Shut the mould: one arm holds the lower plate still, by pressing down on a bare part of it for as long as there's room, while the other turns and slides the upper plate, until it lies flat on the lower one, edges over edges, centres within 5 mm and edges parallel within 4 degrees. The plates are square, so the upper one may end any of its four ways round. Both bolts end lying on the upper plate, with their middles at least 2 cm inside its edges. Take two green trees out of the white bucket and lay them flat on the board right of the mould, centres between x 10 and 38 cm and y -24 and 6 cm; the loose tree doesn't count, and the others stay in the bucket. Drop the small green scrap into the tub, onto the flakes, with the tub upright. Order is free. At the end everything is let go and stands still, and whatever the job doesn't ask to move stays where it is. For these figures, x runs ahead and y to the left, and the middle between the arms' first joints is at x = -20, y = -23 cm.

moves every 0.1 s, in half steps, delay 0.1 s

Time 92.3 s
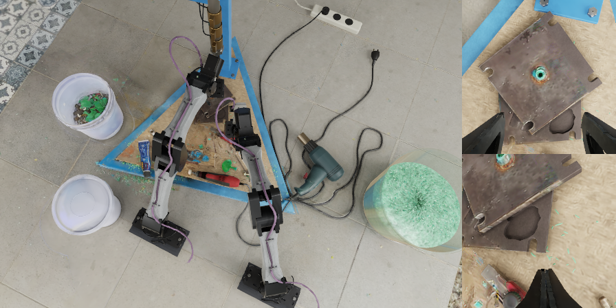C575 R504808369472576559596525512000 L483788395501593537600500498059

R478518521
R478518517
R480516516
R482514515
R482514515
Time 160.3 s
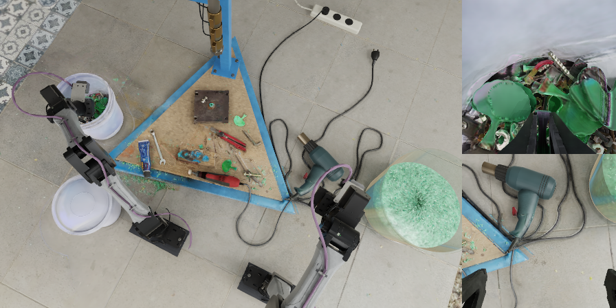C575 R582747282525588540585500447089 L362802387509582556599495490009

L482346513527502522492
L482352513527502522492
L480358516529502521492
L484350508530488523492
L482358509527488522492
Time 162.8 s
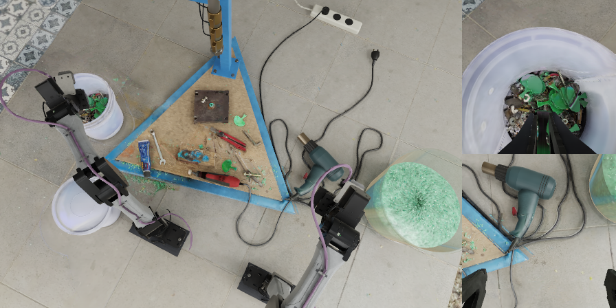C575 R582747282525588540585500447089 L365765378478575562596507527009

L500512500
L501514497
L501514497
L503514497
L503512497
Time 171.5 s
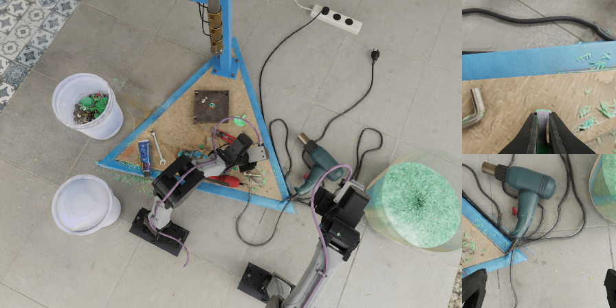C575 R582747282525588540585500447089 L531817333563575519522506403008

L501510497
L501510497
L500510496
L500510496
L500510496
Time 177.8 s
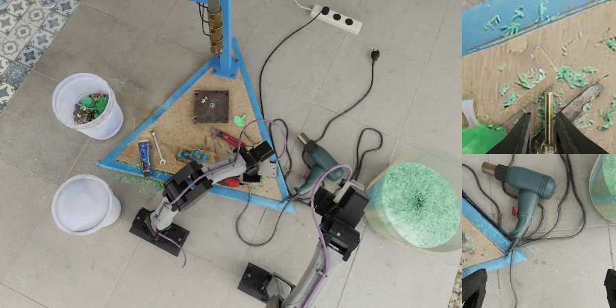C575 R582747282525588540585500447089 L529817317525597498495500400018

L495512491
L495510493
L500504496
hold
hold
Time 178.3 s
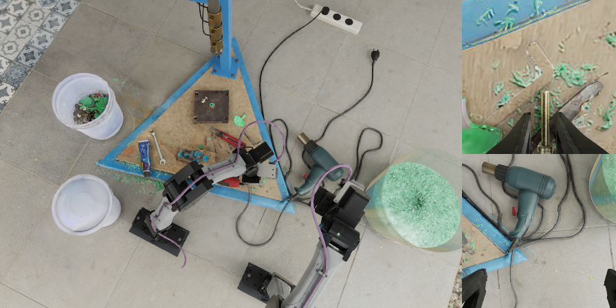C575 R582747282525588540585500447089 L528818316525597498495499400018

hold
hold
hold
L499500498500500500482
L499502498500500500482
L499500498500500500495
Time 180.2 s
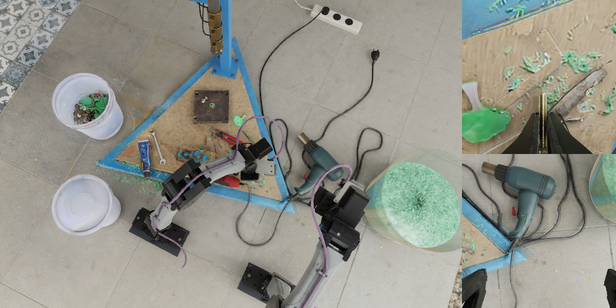C575 R582747282525588540585500447089 L525814320522597497499497400006

L456430593502470495495
L456454581501470497495
L455466579501468497495
L457472585501466497495
L458480588502466499495
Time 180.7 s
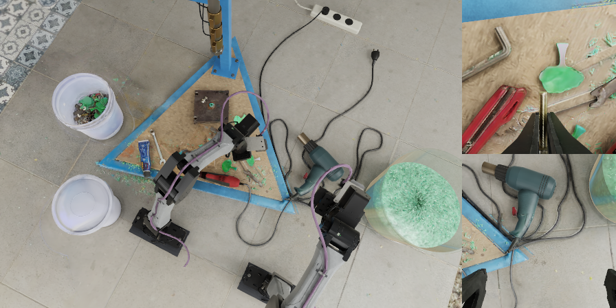C575 R582747282525588540585500447089 L516806338524597503519499402006

L470486567502474499495
L466492564501474502495
L462490570501470502495
L458488586503466501495
L461488572503472501495
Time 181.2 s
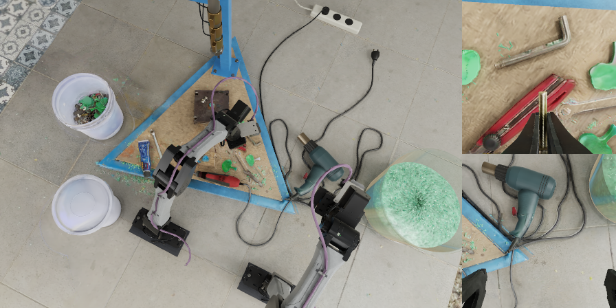C575 R582747282525588540585500447089 L510806351524597507535498406006

L458490571503472501495
L458490571501470504495
L455490585501466504495
L460490569503472503495
L453490569501470504495
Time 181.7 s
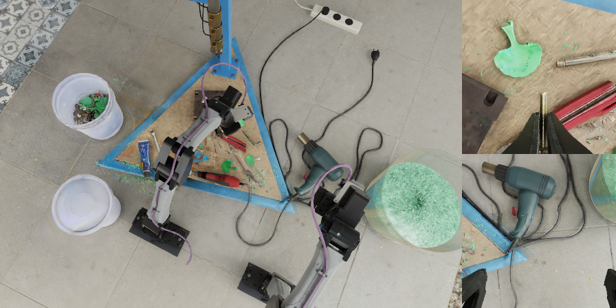C575 R582747282525588540585500447089 L504806365523597511551498414006

L453490569501470504495
L453490584501466502495
L454490566501472504495
L455498557500472504495
L460504547500474504495
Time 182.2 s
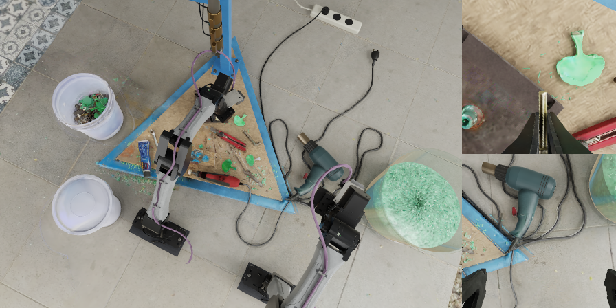C575 R582747282525588540585500447089 L497807378521597515564498423006

L463506550501476504495
L465506543501480504495
L470508533501484504495
L479510523501488504495
L485510516503492503495
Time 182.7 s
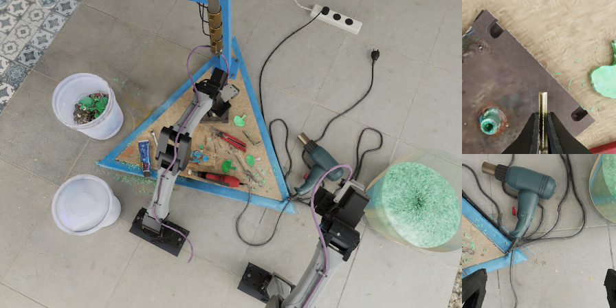C575 R582747282525588540585500447089 L493810384519597516571498430006

L489510515503494503495
L489506515505494502495
L488512513503494503495
L487516511503494503495
L488516513503494503495
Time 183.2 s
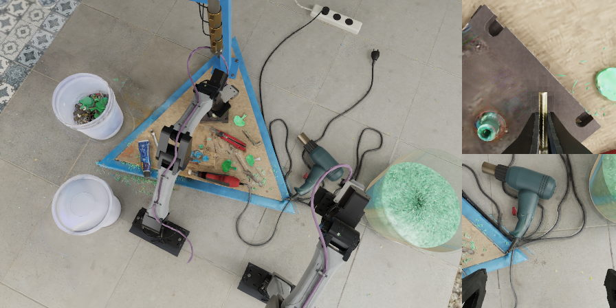C575 R582747282525588540585500447089 L493812384518597516572498430006

L488514513503494503495
L488508513503494503495
L488504513503496503495
L487500511503496503495
L487500511503496503495
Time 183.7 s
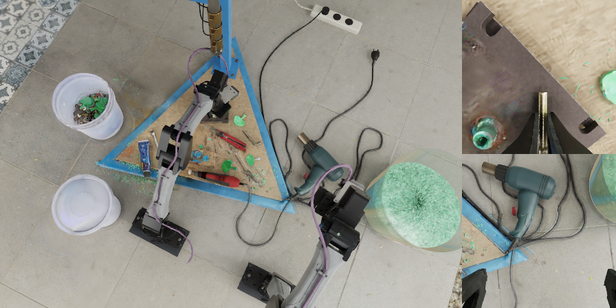C575 R582747282525588540585500447089 L493814385518597516572498431006

L487500511503496503495
L486500509
L490500508
L493500505
hold
hold
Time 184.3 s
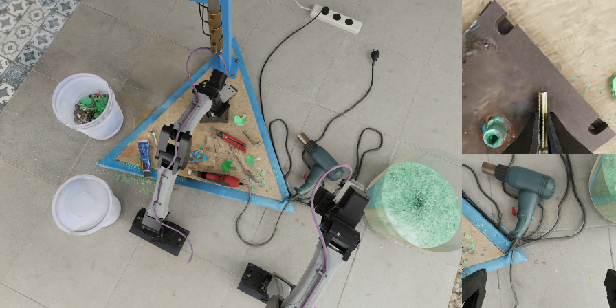C575 R582747282525588540585500447089 L492814386517597518573500432006

hold
L500500500500500500514
L500500500500500500512
L500500500500500500509
hold
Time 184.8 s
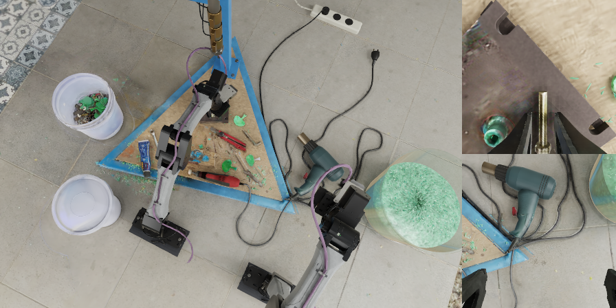C575 R582747282525588540585500447089 L492814386517597518573500432017

L500488500
L500474500
L498448494
L497424493
L486428469491488504500
L477432449482478509500
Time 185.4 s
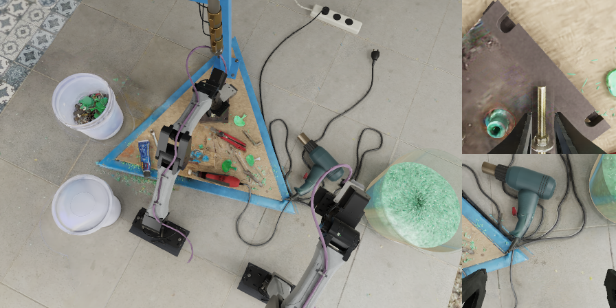C575 R582747282525588540585500447089 L491812385516597516574499432017

L464442428475470512514
L461444419473466514514
L460446410473464514508
L457454403471462515500
L456460401470462516500
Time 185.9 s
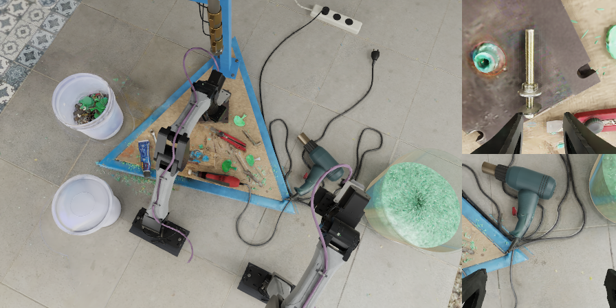C575 R582747282525588540585500447089 L485809373506600501585495448031

L457464403470462518500
L469462430481474512500
L471462434483474511500
L473460440485476510500
L472460438483476511500
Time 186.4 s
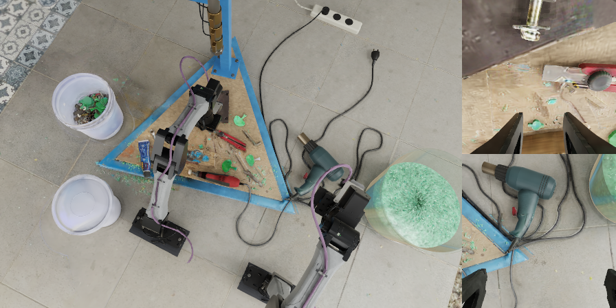C575 R582747282525588540585500447089 L479810360499599485594496466031

L478460453488482507500
L479462456489486506500
L481462460489486506500
L481462460489488506500
L484462463491488504500
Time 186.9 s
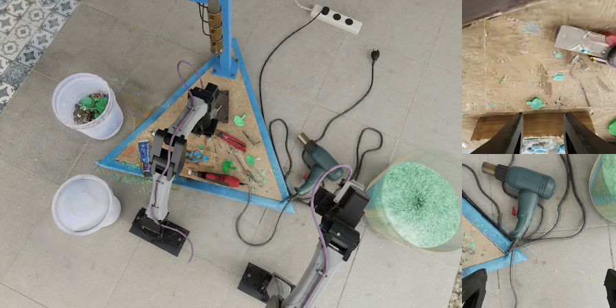C575 R582747282525588540585500447089 L475810353495597477597499476031

L484462463491490504500
L485460465493490503500
L487460466493492503500
L487460464493492503500
L489462472494494502500
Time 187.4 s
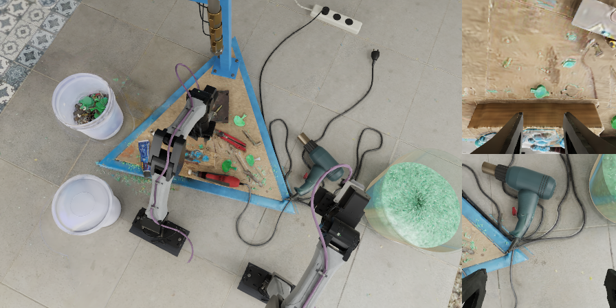C575 R582747282525588540585500447089 L473810350494596472598501481031

L491462476496494500500
L495462481
L495462481
L497462482
L497462482
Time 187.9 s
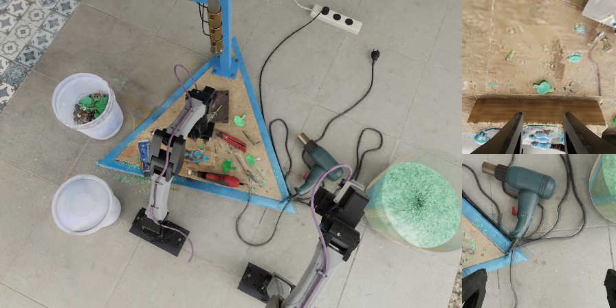C575 R582747282525588540585500447089 L472809348493595471599502483031

L499466485
L498480490
L499494492
L499502496
hold
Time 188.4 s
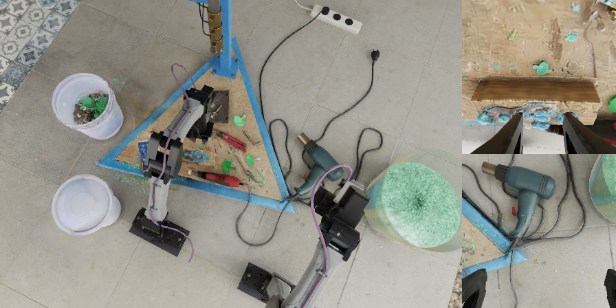C575 R582747282525588540585500447089 L472804346495595470599500484031

L501504502
L501504502
L501504502
L501504502
L501504502
L501504502
L501504502
L501504502
hold
L501504502
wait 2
L501504502
hold
L500528500
L500548500
L499560496
L499554498
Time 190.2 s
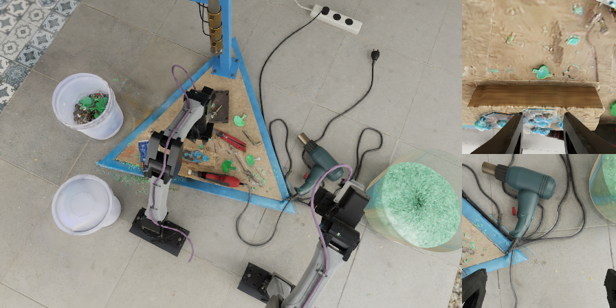C575 R582747282525588540585500447089 L472808346495595470599500484031

L501546502
L501538504
L501534502
L500532500
L500528500
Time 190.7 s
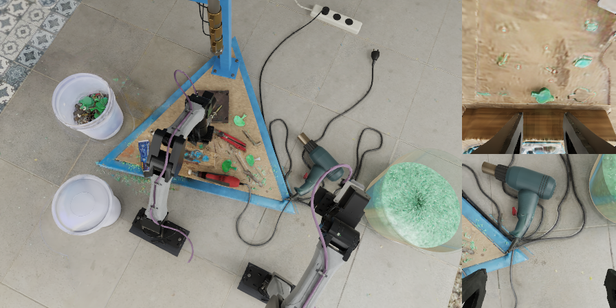C575 R582747282525588540585500447089 L472815346495595470599500484031

L499526498
L499526496
L498526494
L499520496
L499514496
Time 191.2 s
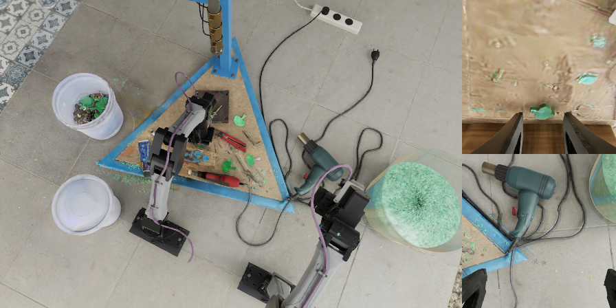C575 R582747282525588540585500447089 L472819346495595471599500484031

L499510496
L498508494
L498508494
L498508494
L498506494
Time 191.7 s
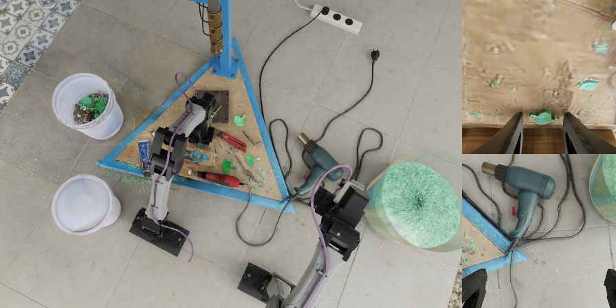C575 R582747282525588540585500447089 L472819346495596471599500484031

L498504494
L499504496
L499504496498502501469
L499504496498502501469
L500504496498502501482
L500504496498502501482
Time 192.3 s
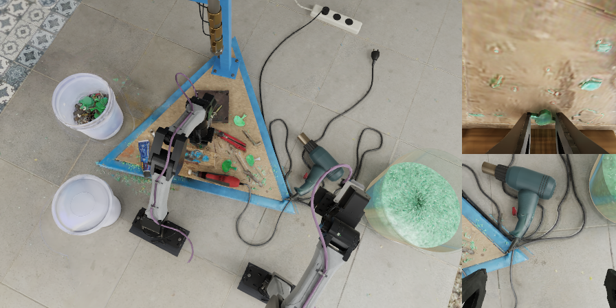C575 R582747282525588540585500447089 L472820346495595471599500484019

L500504496498500501482
L500504496
L500504496
L499504496
L499504496
L499504496
L500504496
L500504496
L500504496
R513498484502508499500 L499494496
R527496469501516497500 L499484496
R542492448501526497500 L500460496
R550488434501530497500 L500436496
R549490430501530497500 L502420499
R548492429500532500500 L515404507507504495490
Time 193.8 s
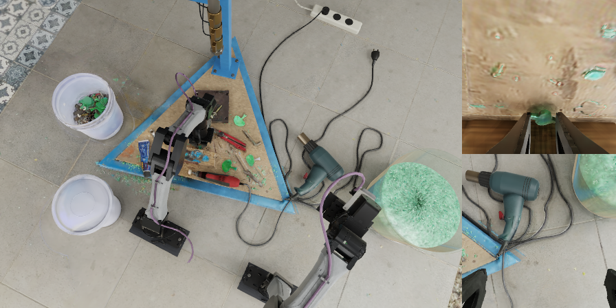C575 R590746275531587538578500437089 L471818345494594468599501484019

R547494427500532500500 L527392505512506491490
R545496432500530500500 L531386503515508490490
R540494431500530500500 L552386502520514484490
R538492430499530498500 L569392502524518478490
R536490431499530498500 L575402500525520476490
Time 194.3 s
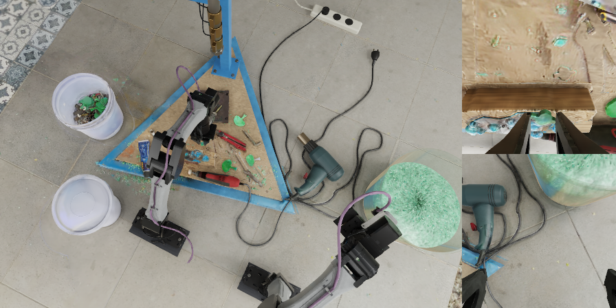C575 R600744261539587531562500422089 L476806346495596472598499480019

R533488428501530497500 L577404501526520473490
R531486424501532497500 L581400506528520472490
R527484426503530497500 L579402511530518472490
R523484425501530497500 L583400511531520469490
R520484424500530496500 L585398509533520468490
